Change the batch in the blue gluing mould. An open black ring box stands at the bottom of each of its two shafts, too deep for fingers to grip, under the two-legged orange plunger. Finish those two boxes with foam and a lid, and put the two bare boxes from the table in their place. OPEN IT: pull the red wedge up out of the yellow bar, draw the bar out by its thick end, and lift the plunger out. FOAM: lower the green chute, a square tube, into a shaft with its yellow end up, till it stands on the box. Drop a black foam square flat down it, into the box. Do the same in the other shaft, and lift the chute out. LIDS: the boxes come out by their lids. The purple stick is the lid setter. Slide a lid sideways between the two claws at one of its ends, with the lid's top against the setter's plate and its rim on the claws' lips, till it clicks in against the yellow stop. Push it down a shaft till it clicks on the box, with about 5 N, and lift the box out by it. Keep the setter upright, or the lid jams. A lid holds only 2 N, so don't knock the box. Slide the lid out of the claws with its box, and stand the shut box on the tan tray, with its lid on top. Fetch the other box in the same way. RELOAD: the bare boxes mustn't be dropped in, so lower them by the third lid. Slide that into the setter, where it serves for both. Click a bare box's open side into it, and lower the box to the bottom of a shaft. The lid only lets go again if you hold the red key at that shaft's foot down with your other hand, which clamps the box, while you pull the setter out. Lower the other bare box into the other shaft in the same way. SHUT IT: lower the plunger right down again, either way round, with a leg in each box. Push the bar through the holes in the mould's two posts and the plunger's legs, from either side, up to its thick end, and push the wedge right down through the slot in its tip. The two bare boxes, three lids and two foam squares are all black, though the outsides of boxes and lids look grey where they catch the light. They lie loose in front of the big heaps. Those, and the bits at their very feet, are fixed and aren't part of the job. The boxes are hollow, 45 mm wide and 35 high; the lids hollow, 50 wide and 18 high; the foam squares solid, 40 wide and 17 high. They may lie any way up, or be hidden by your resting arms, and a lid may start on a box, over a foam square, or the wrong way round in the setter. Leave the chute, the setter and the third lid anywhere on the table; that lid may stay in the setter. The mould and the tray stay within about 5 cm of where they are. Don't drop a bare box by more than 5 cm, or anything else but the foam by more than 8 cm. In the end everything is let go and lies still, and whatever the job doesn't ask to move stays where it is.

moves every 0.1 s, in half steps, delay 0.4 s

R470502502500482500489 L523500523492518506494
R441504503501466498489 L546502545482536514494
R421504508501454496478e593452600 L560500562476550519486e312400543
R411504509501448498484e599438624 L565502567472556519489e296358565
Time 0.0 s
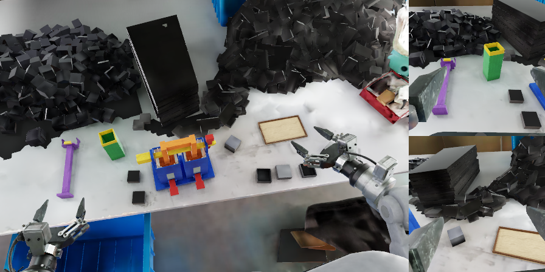C560 R569673355446531579583502556088e628680210 L413672304493528596600500508088e450679154

R409512509499444496478 L563510567470558521485
R410512511499444496486 L557508567471556521490
R410508513499446496483 L553510564471556521486e373090671
R411508513502446494489e524432672 L544516559470554525490e449080714
R410506513502446494490e495446673 L553532564464562527487e509162759
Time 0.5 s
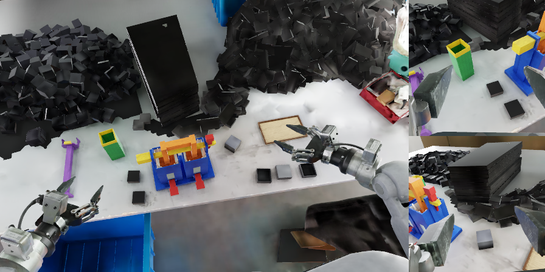C560 R551673354422531555558501581065e644671230 L427672316524545586594510468074e415655166

R413508516502446494495 L570534577462570527492e545276786
R408502517501446496500 L563538573466568526493e563384759
R404498518502446499500 L539542556471560523500
R416490519502458501500 L512538534479542517500
R435488518501468502500 L506528531486532513500
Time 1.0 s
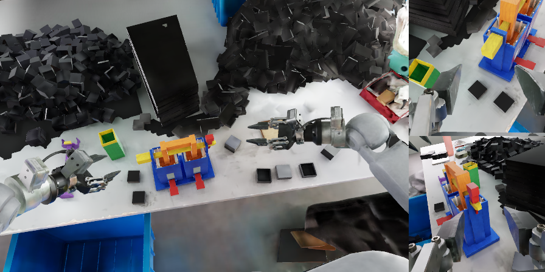C560 R529676354407533516517501598045e651659266 L438672327546566560572512431058e393592199

R467492514500484500500 L498516514492516506500
R487496511e488490520 L499504510
R499500504e505490505 L497498503
hold
hold
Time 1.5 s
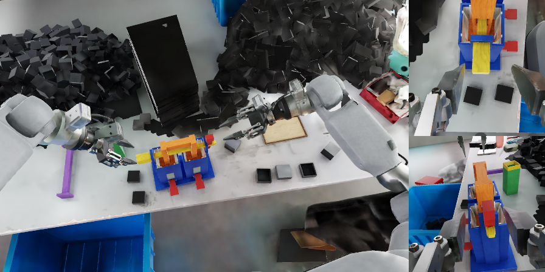C560 R510677355409535477475500597043e629665297 L448681337552584515527500404052e407577247

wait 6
R478520496501500504500 L515530506
R455540492501502504500 L528560512
R451550483 L529566506
R462540481 L522552502
R478520488499498502464e499498504 L512528503501500502460
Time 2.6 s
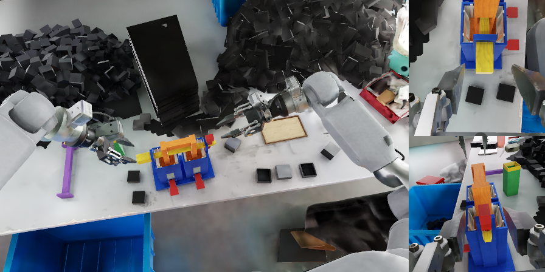C560 R508677357409535477475500597043e627664300 L448682339552584514526500404052e408578250

R490510491499498502464e507488504 L506512500499500502460
R501506498501500498473 L501502498500500500469
R502502501501500498492 L500500500500500500488
R500502500500500500492 L498500499500500500488
R501502498500500500492 L498500499500500500488
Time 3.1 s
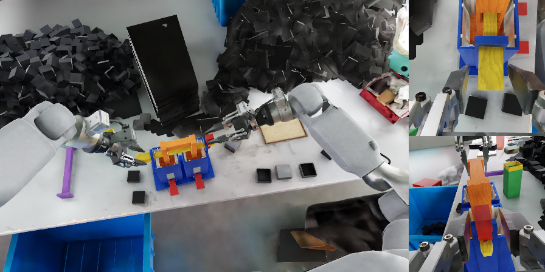C560 R500684354408533477475499597024e624668299 L453693340551585514526500404033e409582255

hold
R501474498
R500448500
R502424499502498499490
R506420493505498495490
R516448473512492485490
R525478455519488474490
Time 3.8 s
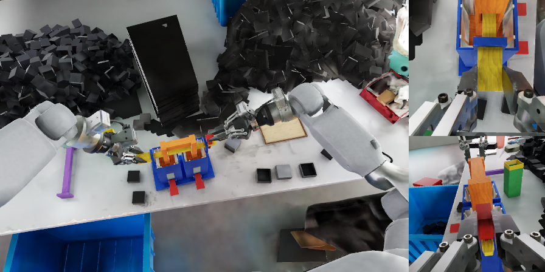C560 R500682354409534477476500597015e625666300 L454693340551585514526500403024e409582255

R534506449527484462490e533430515 L477500494
R541520447531480454490e530420520 L456500488
R545542464532478451490 L427500480
R543556480532478451490 L411500478
R539570494529478452490 L393500473
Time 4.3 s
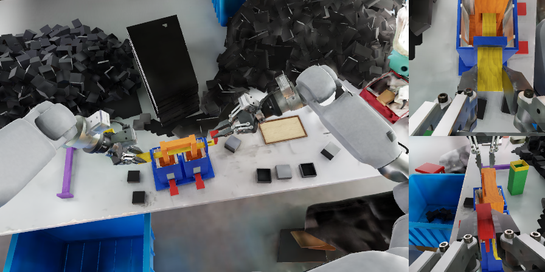C560 R503672350414545476472496596015e628658303 L454693340551585514526500403024e409582255

R535574499529478452490e480448536 L387502472
R536584505529478452490e476448537 L386502471
R541588511532478451490 L386502469
R539590510529478452490 L386502471e477532477
R535592509528478451490 L386504471e479536484
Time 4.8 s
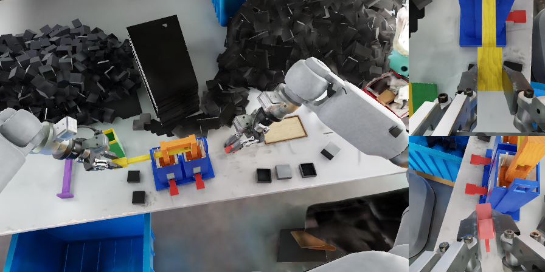C560 R516687344450585483450488586015e629644310 L433693335552584514526500403024e404585249

R537596510528478451490e443470541 L387502467499490502490
R535598507528478451490e437466543 L386500463499482502490
R529592508520484464490 L388498441500458500490
R515590498510490480490 L392500423499438502490
R510570501503498490490 L400502411500430500490
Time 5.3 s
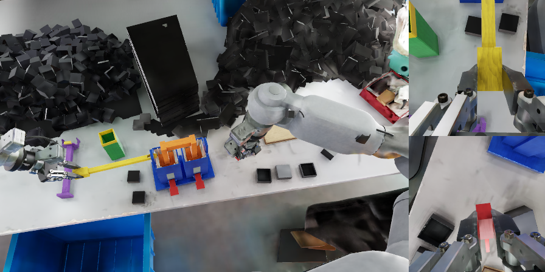C560 R528711350492600504432491572015e620637318 L405693327551585514527500404024e398591241

R506554491e485494508 L412500418501432498490
R499526498500500500528e489478510 L408514428500430500490
R503506503502498499528 L406528440500428500490
R501498502500500500523 L420558472500436500490e495552432
R498498499500500500507 L431580502502444501490e493542486
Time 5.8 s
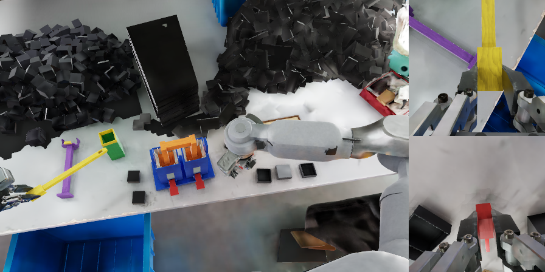C560 R533731351513598517424499565015e611636323 L377694310538585535568500427024e392594218

Re494476507 L451596528501454498490
Re492470508 L459610537498462499490
L474606528498478501490
L487596511498490501490
L492570500
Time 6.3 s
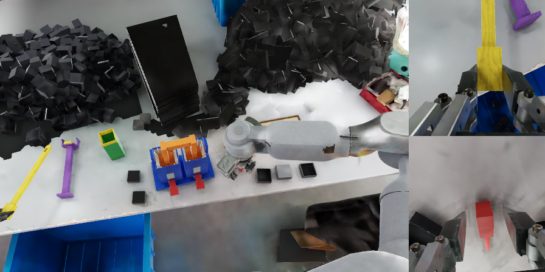C560 R533733351513598517424499565042e610633324 L356704303513585551596501473024e391602198

R499502496e492474506 L499546502
Re492470506 L501520504500500500528
R503498505 L501506504500500500527
L500498506500500500523
L503498505500500500508
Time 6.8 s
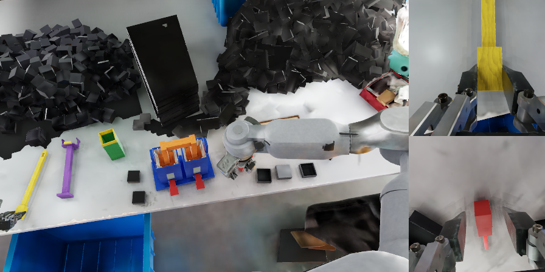C560 R533733351513598517424499565042e609630325 L350729308503585552600501493024e389607214

L503498505
L503498503
hold
hold
hold
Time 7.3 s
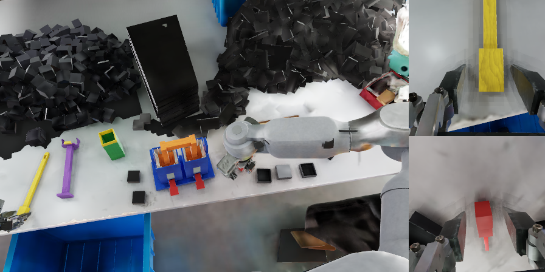C560 R533733351513598517424499565042e608627326 L350730308503586552600501493050e389608216

hold
R495460495 L501464488
R490420489499500502500 L501430473
R474386483494506515500 L529418485510494501505
R463374476487512525500 L560426502518490501505
R457370476483516533500e550450476 L607436525527490501510
R451370472479518538500e550454474 L625438542532486503507
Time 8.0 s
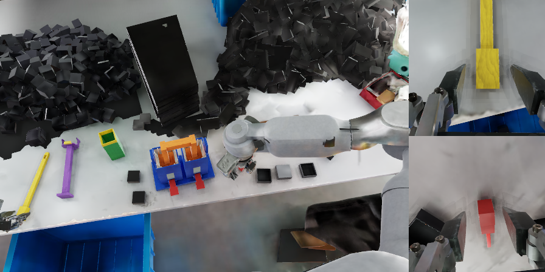C560 R533729350514598516424500565042e609625326 L350726307503586551600501493050e389608210

R449372480481522540505 L643440553533488501511
R445374481478522542505 L642436559535488501508
R437390489475524545505 L631442568534486503509
R429406504472526549500 L630458570532486503506e482462528
R424440519471528548500e520524487 L612472569528490503505e450346609
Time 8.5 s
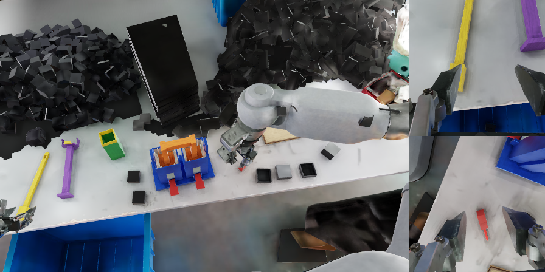C560 R523702342493600501433495574042e617615322 L363712307492577563600506505059e393620181

R455476521484516529500e510506492 L580500542514496502500
R460490526483516524500 L581516547512492503500
R431488533475520539500 L584510572522486504500
R416498550471526546500 L609510596524490504500
R431510541474522536500 L597520592522488502500
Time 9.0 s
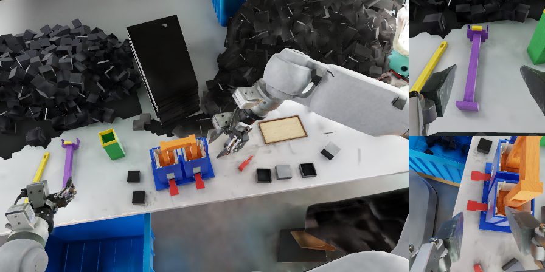C560 R505676339452586484454490588047e626618317 L391696326479553582597505522070e393619182

R446510531478516527500 L591514599524488502500e531572670
R471506517488508513500 L573510584520488501500e528584619
R492508506 L555510566516490500500
L526506536510494501500
L507506512e504520509
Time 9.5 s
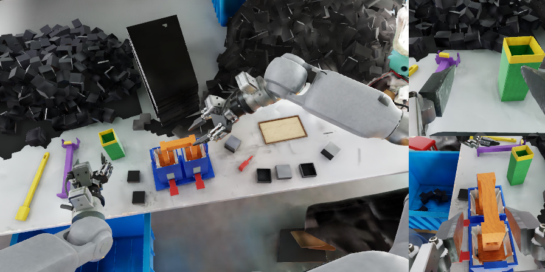C560 R488673348425564481472496596047e625627317 L410696345467536587594503534071e392603231

L492504498e494512490
L494502498
hold
L496500499
hold
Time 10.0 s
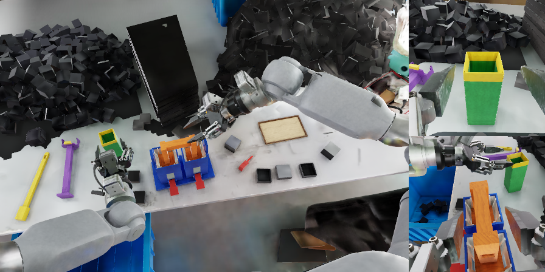C560 R485673351421558480475500597047e623630318 L422697359461525589592500540071e397616251

hold
hold
hold
R479526492 L488522522
R460554487 L476542543
R457558482 L475542547e505548505
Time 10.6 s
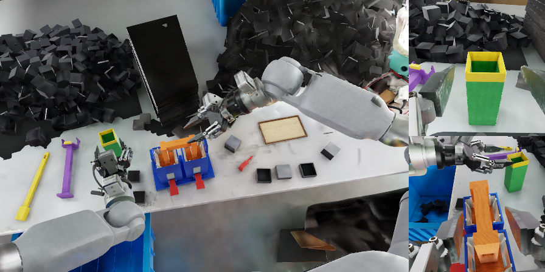C560 R485673350421558480475500597047e623630318 L422697359461524589591500541071e397617250

R467548485 L479530540e501546498
R483524495500498500461 L487518519500500500465
R495512497500498500461 L494506509500500500465
R499502502502500501471 L503500503500500500473
R500500500502500501490 L501500502500500500487
R500500500500500500490 L501500502500500500487
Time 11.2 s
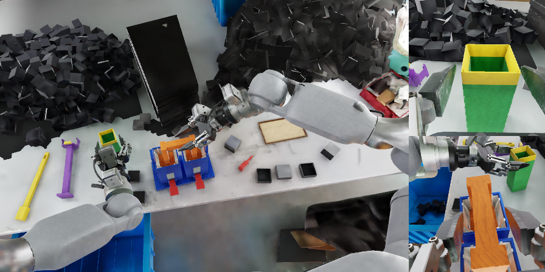C560 R477683348421558480475500597043e618635320 L418705367461525589592500540067e398624252

R500500500500500500490 L501500502500500500487
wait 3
R500476500 L506458500500504500490
R500452500 L509416498500506500490
R500422500 L529376493504526499490
R498406501 L556366486502546499490e456440372
R498378501 L561368475502554499490e461448351
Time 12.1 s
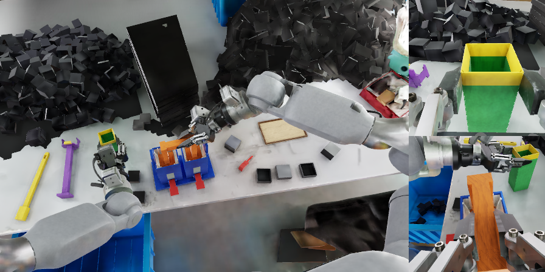C560 R477684348421558480475499597020e617635320 L417706368461525589591501540050e398625252

R496354499 L567366474502558499490
R500348500 L567374474504560499490
R505358505505500505490 L561382475504558499490
R538400521503508503490 L556406476502558501490
R569432537501512502490 L553414481504556501490
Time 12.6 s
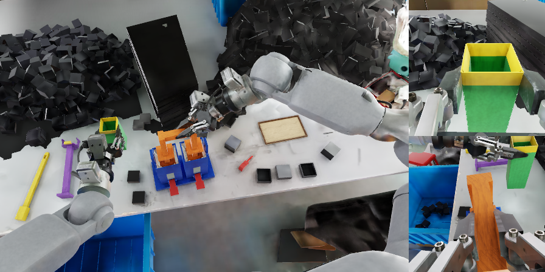C560 R477666348422559479475501597020e618628321 L429678363494527596600500506050e390612227

R604458553499518502490e573472453 L549440480504556501490
R621462559501520502490e579474445 L551458481504556501490
R632472571502522501490 L552484483502558501490
R628478572502522501490 L552498483502558501490
R620492576502522501490 L550516482502556501490
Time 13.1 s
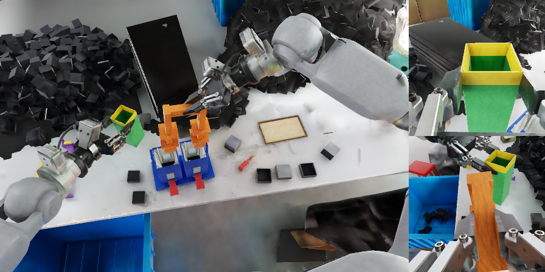C560 R486642352420558483480500598019e623620318 L448656355546526585588499452050e389607211

R616504583502520501490 L550522484502556501490
R609524587499520502490 L545526487499550502490
R601538593499520502490 L536526491499542502490
R593558593500518500490 L517540498502522501490
R587564594499516502490 L505556505502506501490
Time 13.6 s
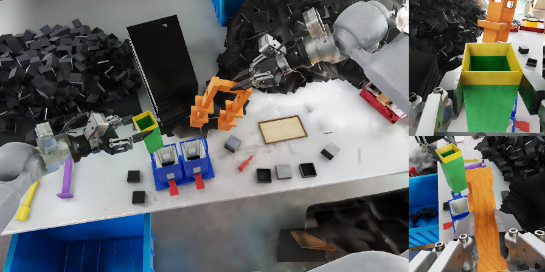C560 R517639369419558498497499600020e639617306 L464655347584525548549500413050e391604228

R580572594498516501490 L496540501
R576578595498516499490 L498514501
R568580593498514499490 L497498503
R568580593498514501490
R568582595498516501490e457538536
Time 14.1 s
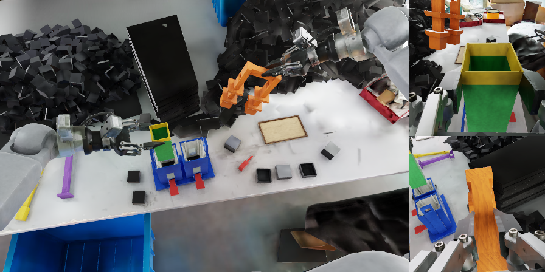C560 R541652392419558511512499599020e642619303 L471665344593526525526500404050e395607245

R570582593499516502490e447542542
R546578568499512504490
R529580545499508502490
R509562519
R500544506
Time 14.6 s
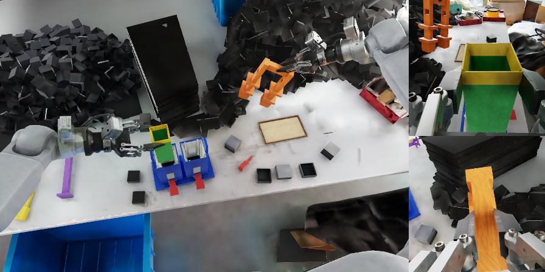C560 R558672415421558520524499597020e634625310 L470666344593526526527500404050e396608246

R500526500498500499529
R499524498497500497529
R497514495498500499524
R498502499500500500508
hold
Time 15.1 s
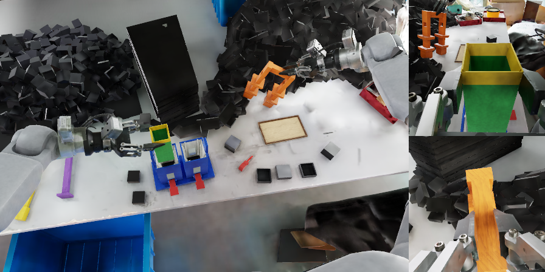C560 R564685424421556524529499596020e627631315 L470666345593526526527500404050e396608246

hold
hold
hold
hold
R498488501501500502500 L500522500502500499490
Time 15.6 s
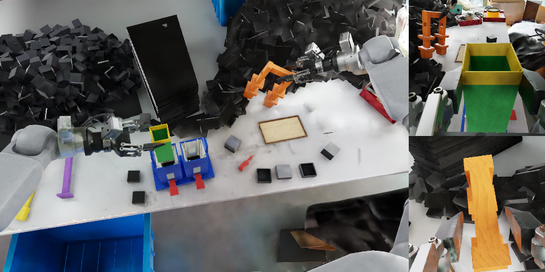C560 R564688423422558524529499596048e627632315 L470666345593526526527500404050e396608246

R495476505503500505500 L498542499
R495480505503500505461 L499560498
R498490501501500502461 L498560499
R500496500499500502470 L498572499
R502498501500500500489 L498586499
R502498501500502500490 L499584498
R499498502500502500490 L498572499
L496552501e504538507
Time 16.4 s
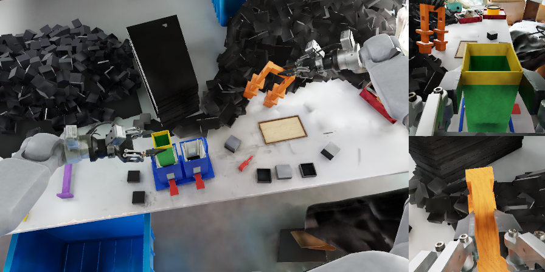C560 R563686424421556524529499596019e627632315 L470676345593525526526502404050e396613248

L496544499e503534503
L498522499500500500523
L500510500500500500523
L500504500500500500519
L501506498500500500507
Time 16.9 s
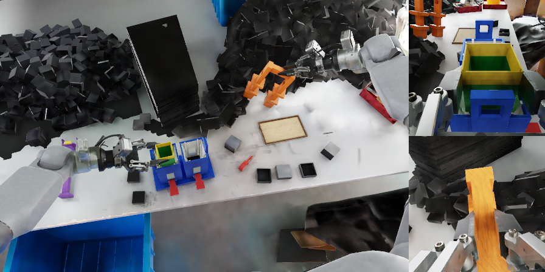C560 R563686424421556525529499596020e627632315 L470692344593525526526501404050e398621253

L501504498
L501504498
L501504498
hold
hold
